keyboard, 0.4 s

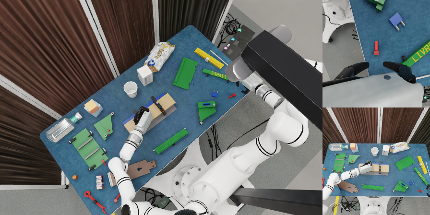R 430 1106 499, -16 98 -8, -47 -1 88, 27, tips -10 75 129, -8 125 135, -15 88 81, -33 87 76, -52 92 73. L -128 1105 359, -55 50 67, 78 3 62, 0, tips -8 88 131, -5 112 139, 6 89 89, 23 90 84, 42 97 82. Camera 1201, 0 94 33, 100 0 0

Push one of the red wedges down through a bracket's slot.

R> f40 z6 L> a5 r11 q1 z3 thumb 0 -4 2 index 0 2 1
